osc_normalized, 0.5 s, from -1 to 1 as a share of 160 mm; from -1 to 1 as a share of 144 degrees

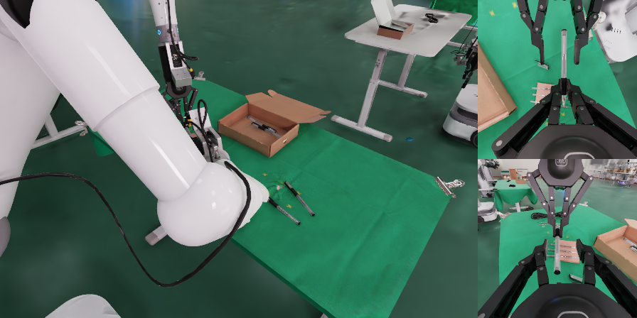R 356 14 129, 42 88 -22, 91 -42 4, 51. L 369 60 126, -16 -31 -94, -90 43 1, 10. Camera -136 -627 663, 58 52 -63, 67 -74 0

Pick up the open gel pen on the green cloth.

[-0.053, 0.041, 0.235, 0.069, -0.030, -0.025, 0.46, -0.032, 0.028, 0.263, 0.000, 0.002, -0.027, 1.00]
